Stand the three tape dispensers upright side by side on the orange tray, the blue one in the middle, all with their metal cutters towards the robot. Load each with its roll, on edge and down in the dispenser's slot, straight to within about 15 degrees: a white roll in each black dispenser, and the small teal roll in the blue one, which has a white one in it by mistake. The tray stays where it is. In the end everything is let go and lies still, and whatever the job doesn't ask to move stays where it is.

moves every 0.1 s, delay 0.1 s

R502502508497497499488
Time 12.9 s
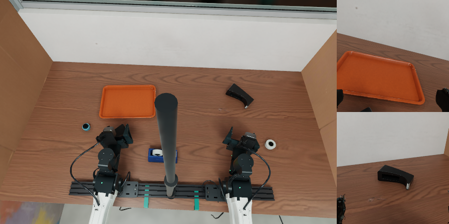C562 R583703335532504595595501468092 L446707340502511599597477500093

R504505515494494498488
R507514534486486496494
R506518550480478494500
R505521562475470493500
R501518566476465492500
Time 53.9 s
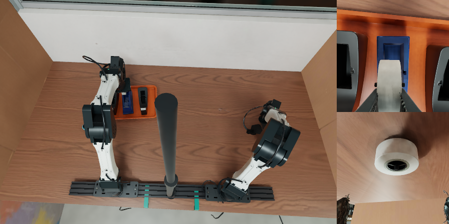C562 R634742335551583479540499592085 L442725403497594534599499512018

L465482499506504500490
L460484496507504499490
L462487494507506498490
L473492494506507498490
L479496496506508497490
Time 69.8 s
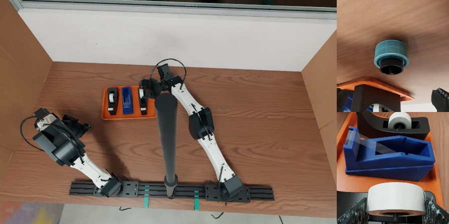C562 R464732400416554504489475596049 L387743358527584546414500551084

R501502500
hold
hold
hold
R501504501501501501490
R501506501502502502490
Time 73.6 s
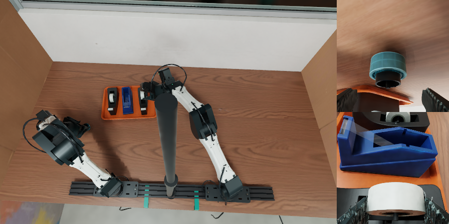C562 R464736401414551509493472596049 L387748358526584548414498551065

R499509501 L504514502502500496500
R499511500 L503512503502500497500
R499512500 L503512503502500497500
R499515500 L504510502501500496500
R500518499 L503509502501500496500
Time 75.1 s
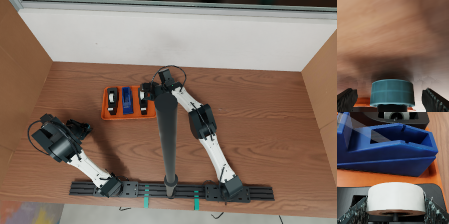C562 R464739402414550509493470595049 L388754358529582549414500551065

R501507498
hold
hold
hold
R500499500500500500514 L500500500500500500460
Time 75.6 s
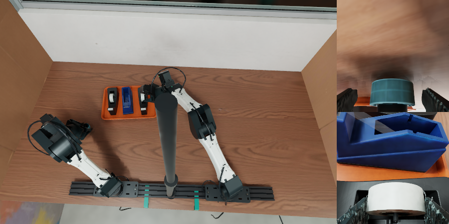C562 R464742401414551508493472596049 L388754359529582549414500551065

R500499500500500500511 L500500500500500500460
R500498500500500500509 L500500500500500500460
L500500500500500500464
L500500500500500500463
L500500500500500500464
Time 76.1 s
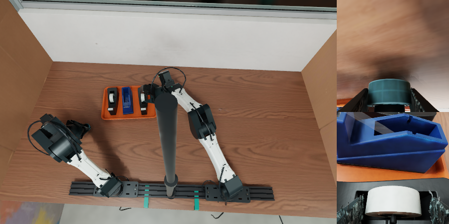C562 R464742401414551508493472596059 L388754359529582549414500551037

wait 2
R501497500 L500493500
R501495500 L500486500
R506486500 L500465502501503501490
R512476500 L499445506504505504490
R521461500 L497432517512517514490
R529448501503500501500 L499427526519528520490
R539440500505500503500 L506438528521537522490
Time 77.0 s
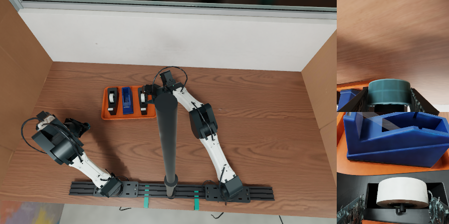C562 R468741399416554505492478597059 L390744357535582546417504555037

R545436498508499504500 L513448529522542523490
R552446493508498504500 L516456529524543524490
R556458490509498504500 L517459528525544524490
R554467488508498504500 L518463527526544523490
R551469488507497503500 L518466528527544523490
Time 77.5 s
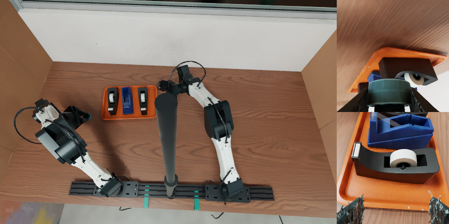C562 R489728395416554507494479598059 L396730365541578546452476584037

R541467490508497503500 L518472527527543522490
R532466493510496504500 L519478526527543521490
R521469495510497504500 L520484526526543520490
R514474496508497503500 L521488525526543519490
R507479498507497503500 L522490526527543519490
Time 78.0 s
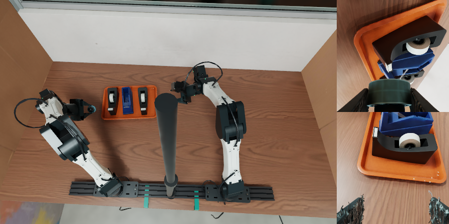C562 R505723390416553506494478597059 L404724373549574545504446584037

R503481500507498503500 L522489526529542519490
R501481501507499503500 L522489525530542519490
R501481501506499502500 L522489525530542518490
R501480502506499502500 L522489525530541517490
R501479503506499502500 L522489526531541517490
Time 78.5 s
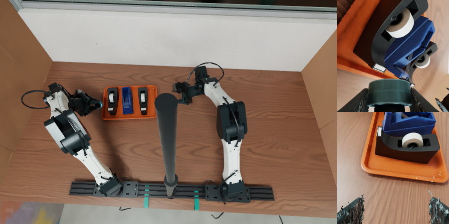C562 R506723389415553505492478597059 L412723380558571541549430552037

R501481503506500502500 L523489525533541517490
R501486503504500502500 L523489526534541516490
R500493502 L524489525534540515490
L524489525535540515490
R500502501 L524489525536539514490
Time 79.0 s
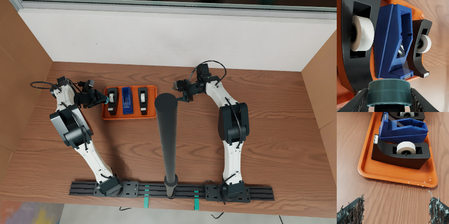C562 R506718390414551508492472596059 L420723387565567536571429504037

R500502501 L524489525536539514490
R500502501 L525490524537539513490
R500502501 L525491524538539512490
R500502501 L526490524539538511490
R500502501 L525490525539538511490
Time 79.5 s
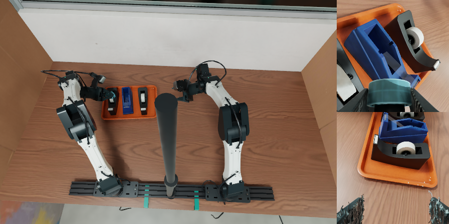C562 R506718390414551508492472596059 L427724393571563530568448449037

R500502501 L526489524540537510490
R500502501 L526489525541537510490
R500502501 L526490523540535509490
L526491523540534508490
L523498518534529506490
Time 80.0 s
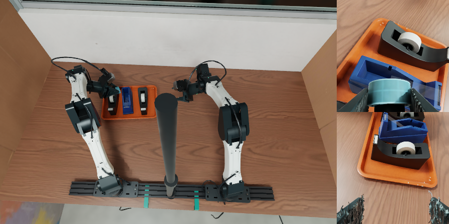C562 R506718390414551508492472596059 L435724401578559522537487408037

L520505515529524505490
L514508509520516503490
L511506506514510501490
L510501505510507500490
L511501501505505499490
